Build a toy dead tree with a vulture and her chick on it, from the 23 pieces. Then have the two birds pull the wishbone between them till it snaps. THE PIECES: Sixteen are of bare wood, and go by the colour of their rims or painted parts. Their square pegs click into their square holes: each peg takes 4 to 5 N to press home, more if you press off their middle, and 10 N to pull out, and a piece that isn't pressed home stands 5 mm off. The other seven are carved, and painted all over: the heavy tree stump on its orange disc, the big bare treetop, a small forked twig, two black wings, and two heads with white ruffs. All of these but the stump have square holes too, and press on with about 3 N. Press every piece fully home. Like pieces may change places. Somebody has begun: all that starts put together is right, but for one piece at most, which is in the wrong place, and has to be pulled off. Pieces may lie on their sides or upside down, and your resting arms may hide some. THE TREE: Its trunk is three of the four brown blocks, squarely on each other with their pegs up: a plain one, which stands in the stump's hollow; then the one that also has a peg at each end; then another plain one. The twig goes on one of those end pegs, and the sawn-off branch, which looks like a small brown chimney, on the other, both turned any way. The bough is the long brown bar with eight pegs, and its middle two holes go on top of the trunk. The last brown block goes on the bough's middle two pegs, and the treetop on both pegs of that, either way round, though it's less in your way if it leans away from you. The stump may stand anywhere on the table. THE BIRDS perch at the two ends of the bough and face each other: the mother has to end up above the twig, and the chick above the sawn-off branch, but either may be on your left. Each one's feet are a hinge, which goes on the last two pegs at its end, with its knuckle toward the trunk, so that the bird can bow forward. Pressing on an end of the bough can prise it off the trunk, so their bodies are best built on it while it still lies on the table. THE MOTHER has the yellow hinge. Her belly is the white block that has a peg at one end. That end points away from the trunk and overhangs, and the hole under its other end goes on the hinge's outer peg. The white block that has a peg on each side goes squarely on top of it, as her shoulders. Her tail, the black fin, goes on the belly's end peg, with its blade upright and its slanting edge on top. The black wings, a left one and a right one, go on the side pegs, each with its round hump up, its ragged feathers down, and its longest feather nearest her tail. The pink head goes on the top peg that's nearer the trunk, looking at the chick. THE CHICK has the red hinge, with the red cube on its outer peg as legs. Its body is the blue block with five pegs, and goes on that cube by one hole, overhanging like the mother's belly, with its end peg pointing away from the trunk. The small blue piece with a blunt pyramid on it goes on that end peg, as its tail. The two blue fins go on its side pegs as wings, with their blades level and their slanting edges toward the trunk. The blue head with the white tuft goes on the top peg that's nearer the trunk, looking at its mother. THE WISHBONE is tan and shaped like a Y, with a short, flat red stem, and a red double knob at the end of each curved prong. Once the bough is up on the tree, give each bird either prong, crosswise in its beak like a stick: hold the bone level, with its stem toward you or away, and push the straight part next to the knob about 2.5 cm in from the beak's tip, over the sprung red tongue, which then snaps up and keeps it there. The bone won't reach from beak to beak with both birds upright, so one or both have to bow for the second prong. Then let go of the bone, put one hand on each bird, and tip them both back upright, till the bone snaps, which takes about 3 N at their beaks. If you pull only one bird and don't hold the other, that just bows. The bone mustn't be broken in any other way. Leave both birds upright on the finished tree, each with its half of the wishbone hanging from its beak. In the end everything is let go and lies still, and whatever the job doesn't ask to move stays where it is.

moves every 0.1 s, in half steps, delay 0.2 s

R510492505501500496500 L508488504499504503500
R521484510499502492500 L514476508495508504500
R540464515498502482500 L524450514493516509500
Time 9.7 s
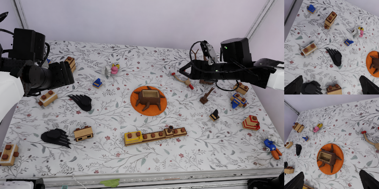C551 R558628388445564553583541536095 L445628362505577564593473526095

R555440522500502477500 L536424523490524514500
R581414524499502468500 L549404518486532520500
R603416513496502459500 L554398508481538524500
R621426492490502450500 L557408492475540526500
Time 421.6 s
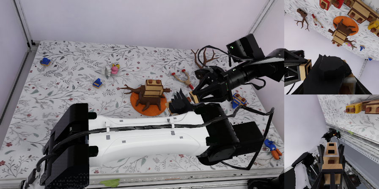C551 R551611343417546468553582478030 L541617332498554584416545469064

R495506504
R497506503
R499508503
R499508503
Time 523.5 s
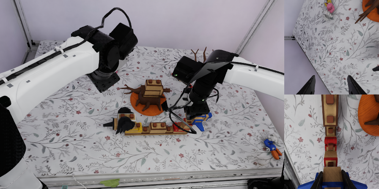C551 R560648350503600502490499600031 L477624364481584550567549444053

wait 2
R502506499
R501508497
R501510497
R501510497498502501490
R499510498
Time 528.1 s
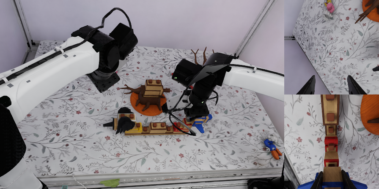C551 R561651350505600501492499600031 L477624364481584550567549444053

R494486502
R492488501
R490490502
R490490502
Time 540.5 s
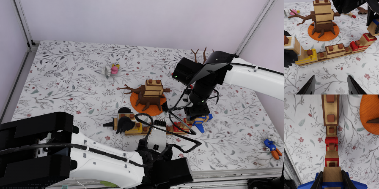C551 R561649349504600501493500600031 L530652326519552583598495481053

R501494502
R501494502
R500496500
hold
hold
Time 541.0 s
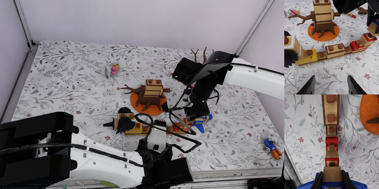C551 R561649349504600501493499600031 L530652326519552583598495481053

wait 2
R500502500
R500506500
R500508500
R497512499
R499512498
R499510498
R499510498
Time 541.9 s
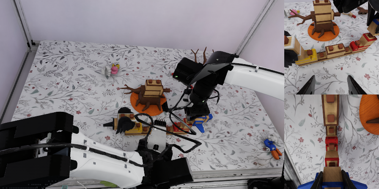C551 R561649349504600501493499600031 L530652326519552583598495481053

R497508499
R497506499
R497506499
R499506498
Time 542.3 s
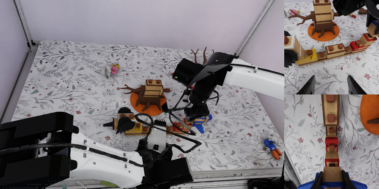C551 R561650349504600501493499600031 L530652326519552583598495481053

R499506498
R499506498
hold
hold
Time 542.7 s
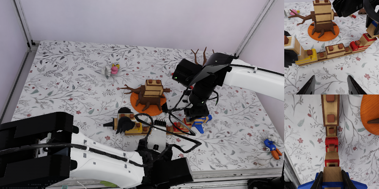C551 R561651349504600501493499600031 L530652326519552583598495481053

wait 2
R499504498
R499504498
R499504498
R500506500
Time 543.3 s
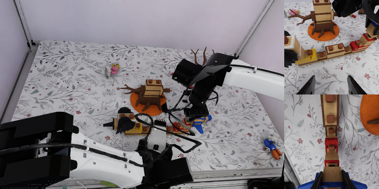C551 R561651349503600501493499600031 L530652326519552583598495481053

R500506500
R500506500
R500504500
hold
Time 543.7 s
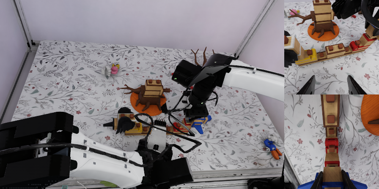C551 R561652349504600501493499600031 L530652326519552583598495481053

hold
R502512499499498498490
R501524497
R503532497496498495490
R502536495493498494490
R503538497486496492490
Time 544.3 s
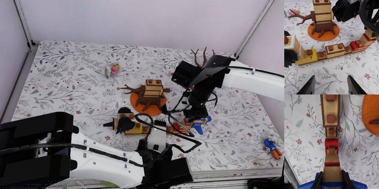C551 R561653349504600501493499600031 L530652326519552583598495481053

R504544499481492490490
R501544496486494486490
R499540492494496483490
R505540490500502489490
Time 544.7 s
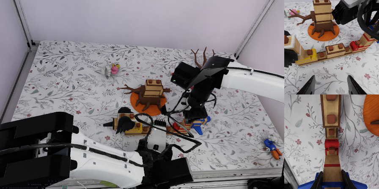C551 R561654349505600501492500600031 L530652326519552583598495481053

R509540488505508496490
R512540493498508501490
R515538499487506505490
R508540499486500497490
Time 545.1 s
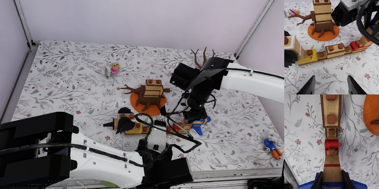C551 R561654349505600503492497600031 L530652326519552583598495481053

R503540497485498488490
R503528497490498489490
R501516502493498492490
R501500504493498494490
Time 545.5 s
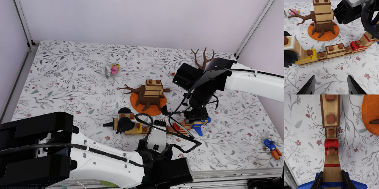C551 R561654349503600503493497600031 L530652326519552583598495481053

R500486506493498494490
R499486504499498498490
R501488502503498503490
R503498503501498504490
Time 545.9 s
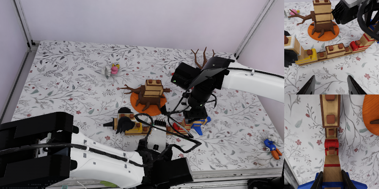C551 R561653349504600502493498600031 L530653326519552583598495481053

R501502504501498502490
R501502504
R501502504
R501500504
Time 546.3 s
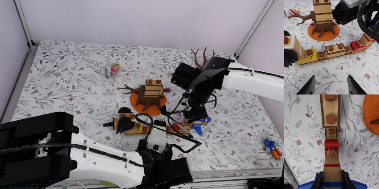C551 R561654349504600502493498600031 L530653326519552583598495481053

R501500504
R501502504
R501502504
R501500504
R503500503
R503500503
R503500503
hold
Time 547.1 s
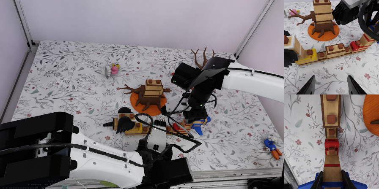C551 R561654349504600502492498600031 L530653326519552583598495481053

hold
hold
R500500500500500500540
R499500498500500500540
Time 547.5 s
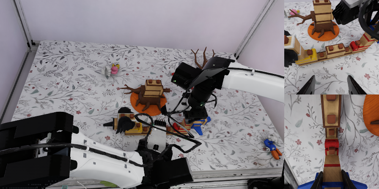C551 R561654349504600502492499600031 L530653326519552583598495481053

R497500499500500500540
R497498499500500500514
R496484499500500500509
R496468499
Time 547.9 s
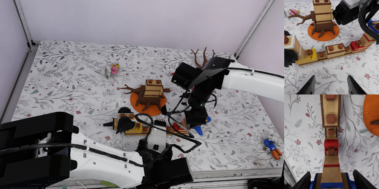C551 R561654349504600502492499600076 L530653326519552583598495481053

R507446508500504500500
R520426520501510502500
R548430532500516500500
R569440537499522498500
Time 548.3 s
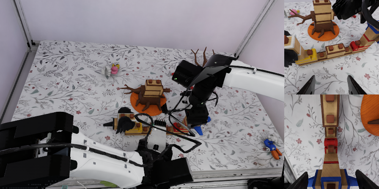C551 R561651350503600502492498600081 L530653326519552583598495481053

R579446535499524498500
R580452532500524500500
R581460528500524500500
R585470524497524499500
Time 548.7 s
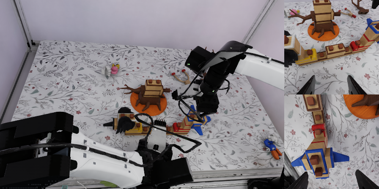C551 R570643358503600502504498600081 L530653326519552583598495481053

R588478519497524497500
R589482516495524498500
R588484513497524499500
R588486508497524499500
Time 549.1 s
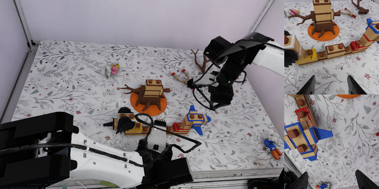C551 R584639364502600502519497598081 L530653326519552583598495481053

R589488504497526499500
R587490504498526501500
R588496502498526501500
R587500498498526501500
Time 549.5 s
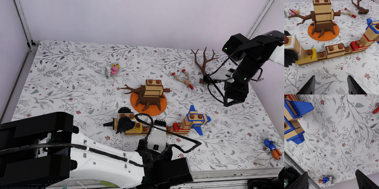C551 R598637367502600502533498594081 L530653326519552583598495481053

R585502499501526502500
R581506496501526502500
R581510494503528501500
R578514491503528501500
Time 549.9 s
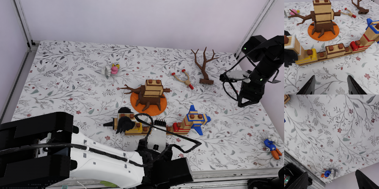C551 R614637366503600500547499588081 L530653326519552583598495481053

R575520485503528501500
R575524483503528501500
R574526481503528501500
R568530477503528503500
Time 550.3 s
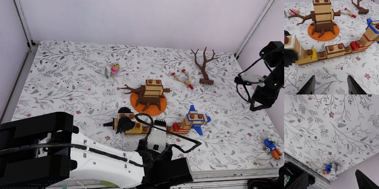C551 R628640363502600499561499579081 L530653326519552583598495481053

R565534474505528502500
R564538470505528502500
R559540468505528502500
R554542467505528502500
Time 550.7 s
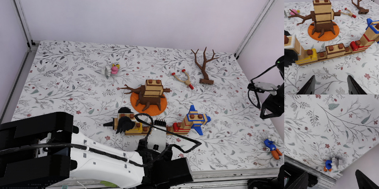C551 R641645358502600499574499568081 L530653326519552583598495481053

R551544464503528501500
R532530482503518501500
R526528484503516501500
R520530484503514501500
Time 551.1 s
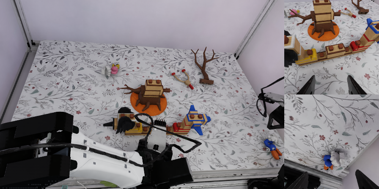C551 R650651350502600499584499555081 L530653326519552583598495481053

R521534477503516501500
R520528478503514501500
R515520488503510501500
R509520497503508501500
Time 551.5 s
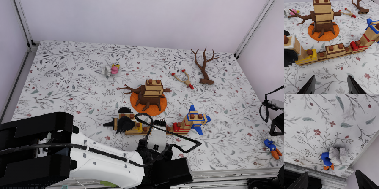C551 R654656345501600499588499547081 L530653326519552583598495481053

R506520500
R503520501
R503518501501504502500
R501518502
